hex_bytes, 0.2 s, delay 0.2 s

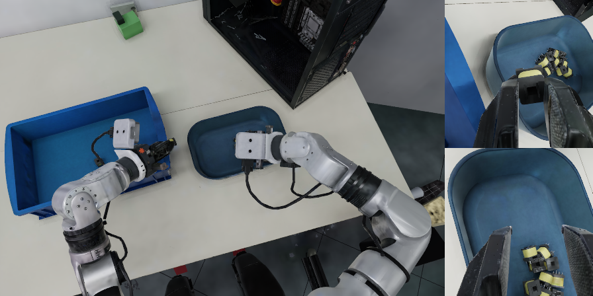R 38 634 252, -67 68 28, 4 -35 93, 30. L -118 617 250, 55 51 66, 79 -57 -23, 14. Camera 761, 0 93 37, 100 0 0

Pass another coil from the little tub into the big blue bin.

6948AF82F7E36ACA6292C8115FA8F39E787C820FFF
